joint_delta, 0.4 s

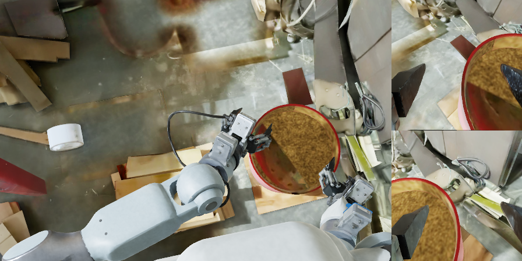R joints -116 47 6 129 44 25 67, 199 -346 243, 64 -46 -62, -66 -74 -13, 81. L joints 43 -64 44 -108 -52 27 -35, 363 -158 242, 54 -58 -61, -66 -74 12, 81. Camera 111 43 1440, 20 -4 -98, -20 -98 0

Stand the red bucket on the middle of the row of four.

done
